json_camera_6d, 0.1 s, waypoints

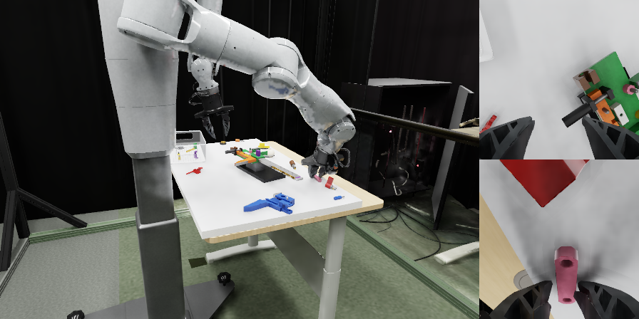R 277 54 1120, -6 66 75, -98 10 -16, 23. L -76 -97 1198, 22 90 37, 97 -21 -8, 40. Camera 422, 0 -95 -32
{"right": {"position": [0.277, 0.054, 1.120], "rotation": [0.182, 0.747, -0.639, -0.982, 0.101, -0.162], "gripper": 0.023}, "left": {"position": [-0.076, -0.097, 1.198], "rotation": [-0.005, -0.377, 0.926, 0.975, -0.209, -0.080], "gripper": 0.040}}

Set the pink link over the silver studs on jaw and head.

{"right": {"position": [0.276, 0.055, 1.121], "rotation": [0.178, 0.742, -0.646, -0.982, 0.095, -0.161], "gripper": 0.021}, "left": {"position": [-0.077, -0.097, 1.198], "rotation": [-0.007, -0.383, 0.924, 0.975, -0.209, -0.079], "gripper": 0.040}}
